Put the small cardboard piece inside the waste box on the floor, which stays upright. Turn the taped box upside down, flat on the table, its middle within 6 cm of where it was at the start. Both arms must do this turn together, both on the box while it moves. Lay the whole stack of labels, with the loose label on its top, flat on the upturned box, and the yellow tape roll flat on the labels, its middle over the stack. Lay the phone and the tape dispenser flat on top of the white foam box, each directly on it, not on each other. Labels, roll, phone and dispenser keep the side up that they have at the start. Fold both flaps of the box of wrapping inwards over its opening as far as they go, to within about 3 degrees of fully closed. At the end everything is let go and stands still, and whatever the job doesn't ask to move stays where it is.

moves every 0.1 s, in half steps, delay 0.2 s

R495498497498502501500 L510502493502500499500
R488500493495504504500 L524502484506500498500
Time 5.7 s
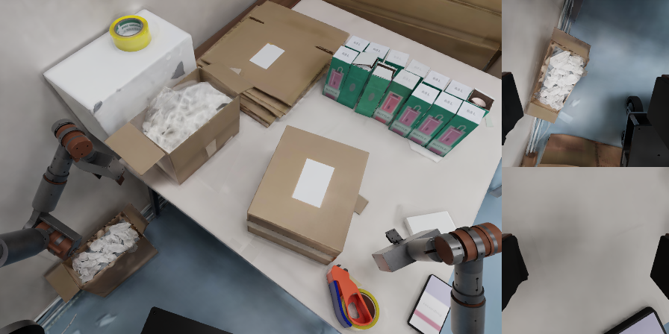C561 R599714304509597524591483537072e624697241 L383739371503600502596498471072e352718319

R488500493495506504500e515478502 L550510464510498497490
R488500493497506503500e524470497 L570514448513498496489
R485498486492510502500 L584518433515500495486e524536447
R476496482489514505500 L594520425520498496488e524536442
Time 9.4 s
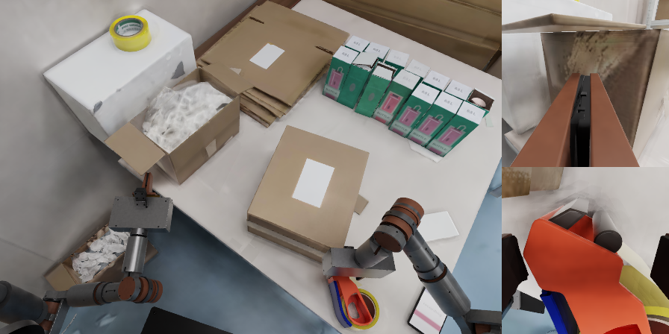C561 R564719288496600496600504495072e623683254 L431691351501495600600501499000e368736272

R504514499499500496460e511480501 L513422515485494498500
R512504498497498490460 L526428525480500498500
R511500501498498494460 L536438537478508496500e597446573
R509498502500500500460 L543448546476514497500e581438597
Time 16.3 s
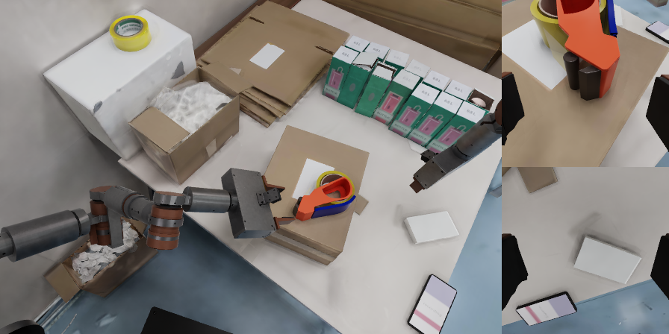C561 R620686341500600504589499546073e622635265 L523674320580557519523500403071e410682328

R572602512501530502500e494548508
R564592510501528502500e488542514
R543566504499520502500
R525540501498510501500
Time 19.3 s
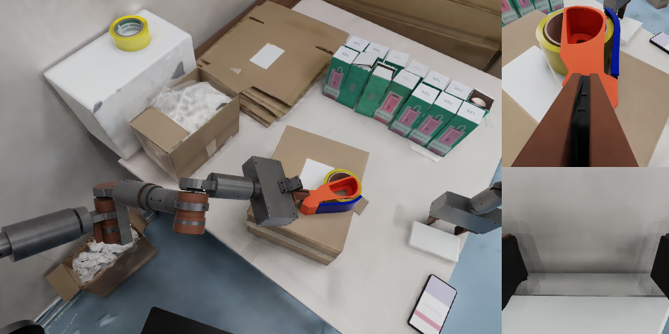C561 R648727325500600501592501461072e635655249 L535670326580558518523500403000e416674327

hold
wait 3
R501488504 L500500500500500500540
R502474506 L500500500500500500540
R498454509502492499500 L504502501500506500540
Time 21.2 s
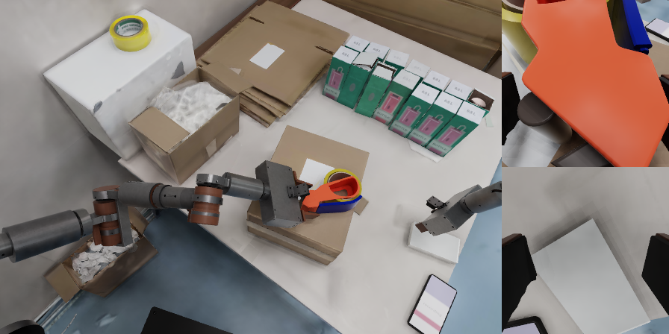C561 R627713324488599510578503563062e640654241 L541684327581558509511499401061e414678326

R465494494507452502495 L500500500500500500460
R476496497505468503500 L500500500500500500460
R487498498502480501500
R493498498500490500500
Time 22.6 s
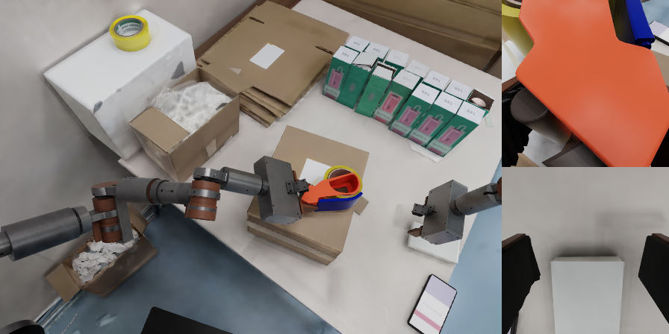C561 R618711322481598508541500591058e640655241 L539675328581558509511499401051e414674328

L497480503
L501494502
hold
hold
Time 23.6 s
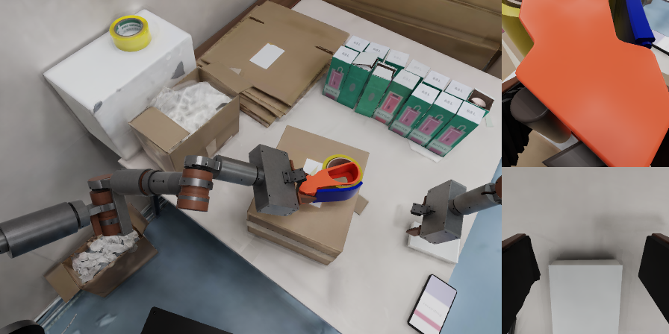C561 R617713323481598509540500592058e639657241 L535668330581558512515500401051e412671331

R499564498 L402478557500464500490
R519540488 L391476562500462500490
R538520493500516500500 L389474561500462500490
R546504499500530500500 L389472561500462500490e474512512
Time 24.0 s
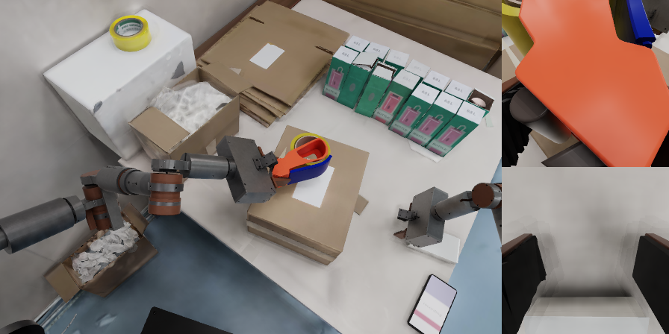C561 R616726324481598509540499591051e639661241 L514664342575558532540500408051e406673335

R551500501500536500500 L387472563500462500490e481510508
R551500503500542500500 L389474561499460498490
R551500497500542500500 L389474561499460498490
R553500495500540500500 L389472561500462500490
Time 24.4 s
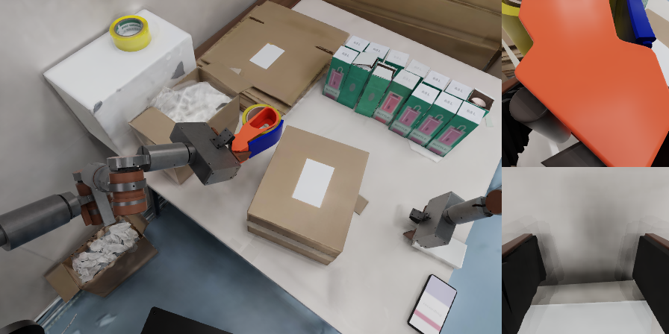C561 R625727324483598513560500580051e640660238 L493658354563558551563500422051e401674338

R542502494500532500500 L386474559500460500490
R527502494500522500500 L384478560502458499490e484496509
R513500496500512500500e501508496 L384482558502458499490e483500507
Re498510501 L385484554500458500490
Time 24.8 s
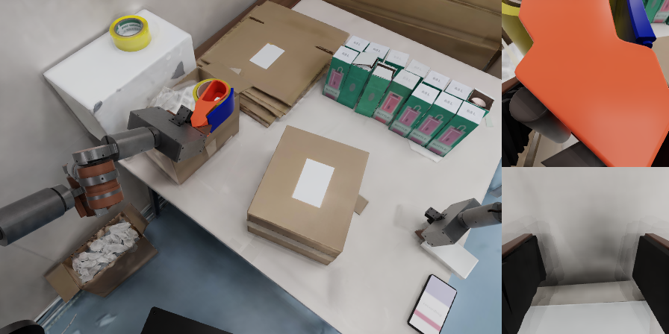C561 R634727323487598517580500561051e642659234 L467653367545558568584500445051e395672342

R493498511 L383488554500456500490
R485492521 L381490555500456500490
R478464525 L380494553500456500490
R476438526501498502500 L378496553500456500490
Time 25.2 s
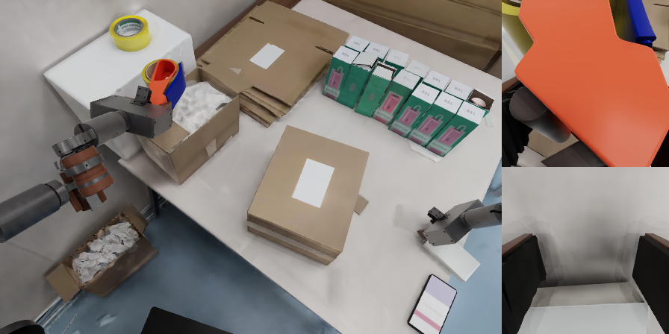C561 R635727324488598518582500557051e642660234 L441650379520558579597500475051e389671345

R446444535512490511521 L378498552500454500490e462506512
R415460538522486518521 L377500550500454500490e463508509
R398476535528482525505 L387502547499458498490
R387488534530478529500 L392502543500460500490
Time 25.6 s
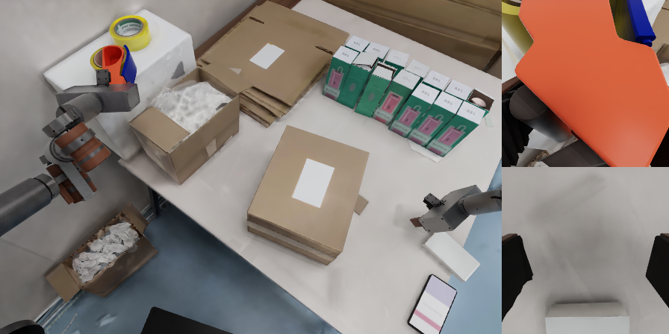C561 R625716331482596523579501561069e640659238 L414648391492557582599500510051e380670349

R388492532529478527500 L421512530500470500490
R392496530527480527500 L448524522500480500490e484526494
R423520523516488518500e485550505 L474528512500490500490e497534489
R450542521509494508500e481550512 L494532502
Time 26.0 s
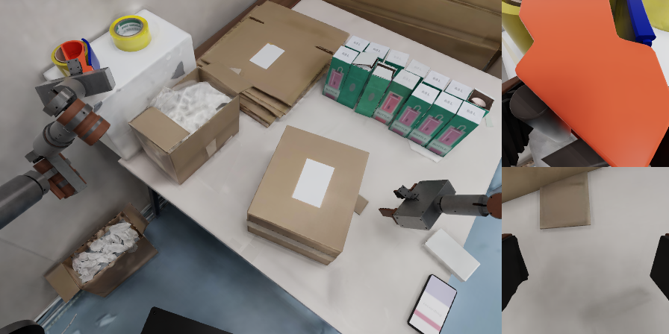C561 R599712340455580540567500574072e640666236 L393651400470557576593500537051e371671350

R465550517503496503500 L499518498498500501522
R477548513 L500506500498500501522
R483538512 L500500500500500500514e514512492
R486530508 Le518514490
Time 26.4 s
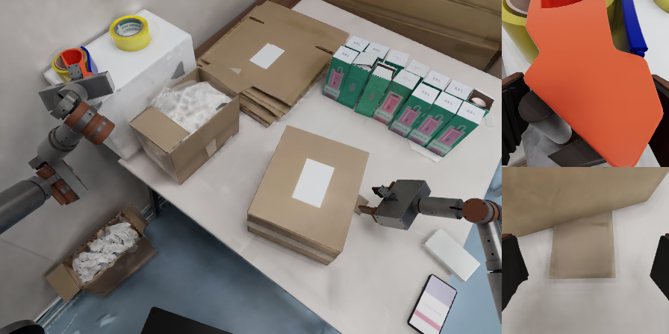C561 R591719344451576542564499576072e637673237 L392655400469558575592500538065e371676349

R493516504 L503488497
R498504501 L502472493
L505444488
L508424485e574462490
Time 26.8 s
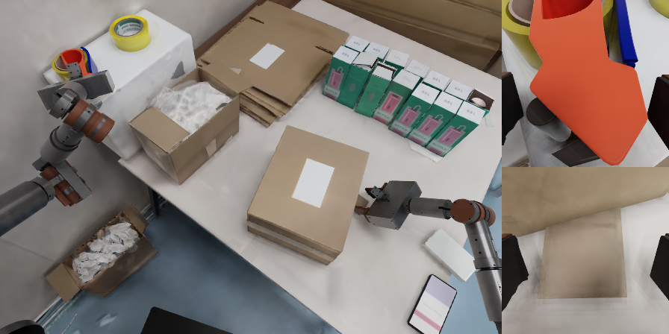C561 R588724346451576542564500577072e635676239 L392653399469558576592500538072e375675348

L529446485502508499500e583484479
L551478482501514498500
L585502483500524500500
L607516482500530500500
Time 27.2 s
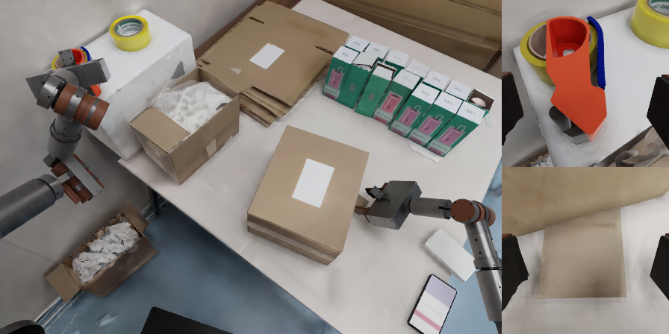C561 R589724346451576542564500576072e635676239 L398641396473557577594500534072e387670346

L619522479498534501500e572530453
L625524479498536501500e571532451
L627528476498536501500
L627526476500536500500
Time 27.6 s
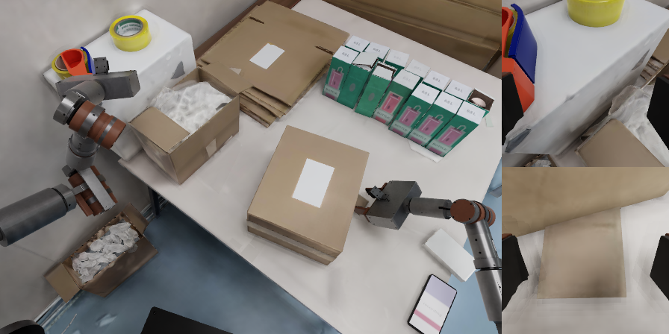C561 R588724346451576542564500577072e635676239 L424644392494557582600500508072e398673339

L625528477500536500500
L624530475500536500500
L622534474500536500500e509514487
L622536474500538500500e498510499
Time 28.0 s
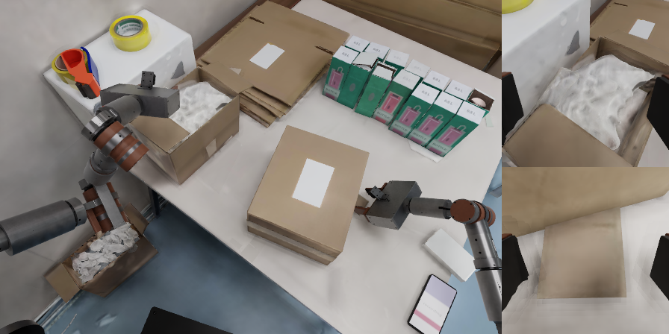C561 R588724346451576542564500577072e635676239 L452650387517557581598499480072e406678333

L618536475501536502494
L615540474501534502494
L615544472500536500494e496506501
L615546472500536500495e488498510
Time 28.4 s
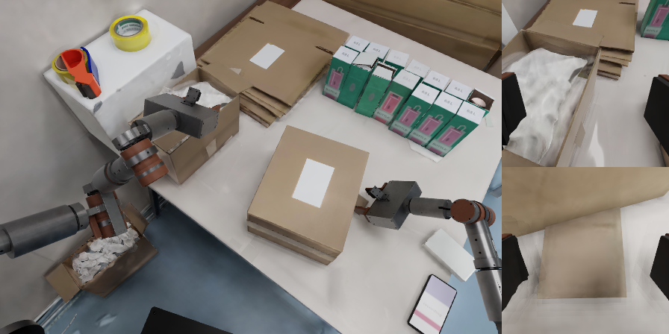C561 R588724346451576542564500577072e635676239 L479659381539557572588500453068e406680331

L613548472502536501494
L611548473502534501495
L614548470502534499493
L614548470502534499494e506478507
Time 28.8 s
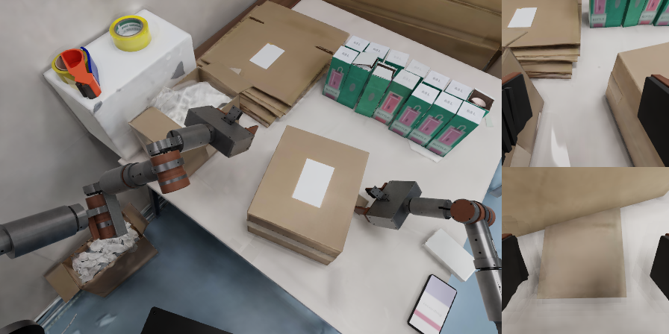C561 R588724346451576542564500577072e635676239 L502668375555557560574499433061e406681331

L603544473501532502494e506468513
L593536476502530501495
L563526487504518499500
L539512490502512499500
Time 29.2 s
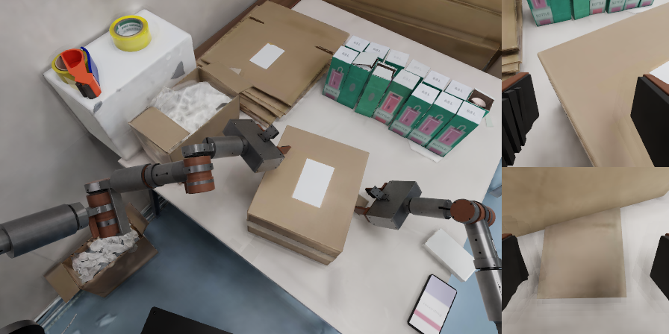C561 R588724346451576542564500577072e635676239 L528681368570558542552499415052e409677331

L518504499502506501500e502484506
L504496501e497488509
L502494501
L504496501
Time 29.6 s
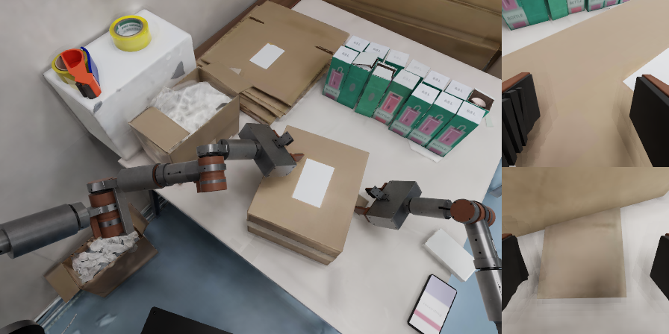C561 R588724346451576542564500577072e635676239 L533683366572558538548499412052e411675330

L502496501
L502494499
L502496499
hold
hold
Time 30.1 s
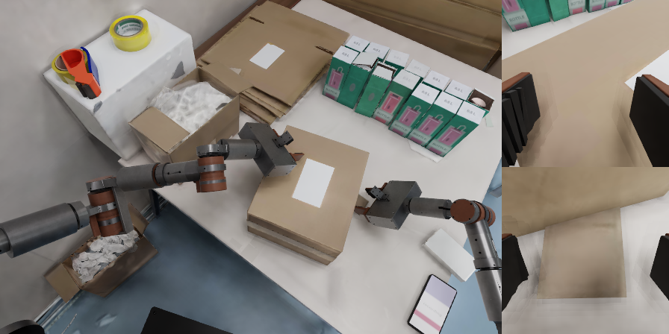C561 R588724346451576542564500577072e635676239 L533683366572558539548500412052e411675331

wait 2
R498508501 L502514499
R498514499 L502528499
R498514499 L501532498
R498516499500502500500 L501532498
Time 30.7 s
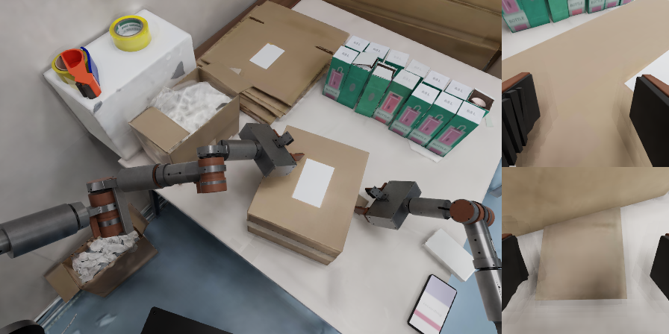C561 R588726346451576542564500576072e635677239 L533685366572557539547500412052e411676330

R498510499501502502460 L499518498
R499504498500500500460 L500506500
R501502498500500500460 L500504500
R499496498498500501460
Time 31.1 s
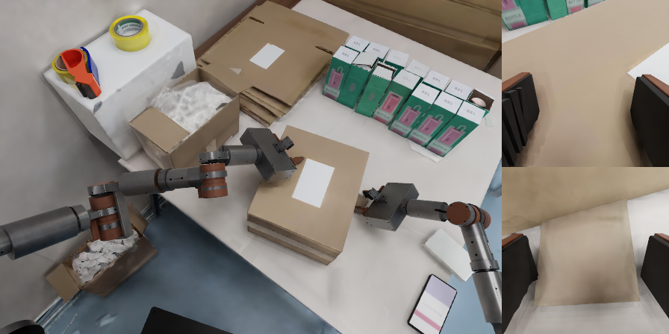C561 R588727346451576543565500576061e635677239 L534687366573556539547500412052e410678330

R500500500498500501460
hold
hold
R510500493
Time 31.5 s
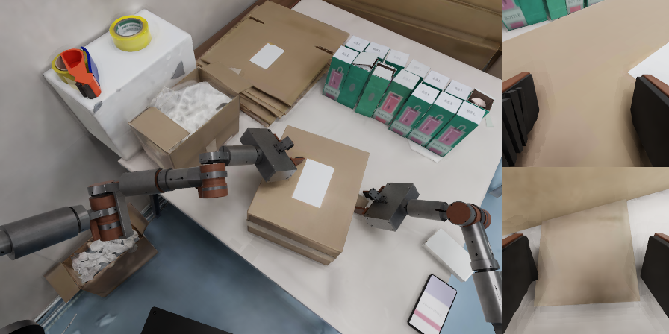C561 R588727346451576542565500576061e635677238 L534688366573556539547500412052e410678329

R521498485
R535498477 Le494494508
R546498472 Le494494508
R553498469
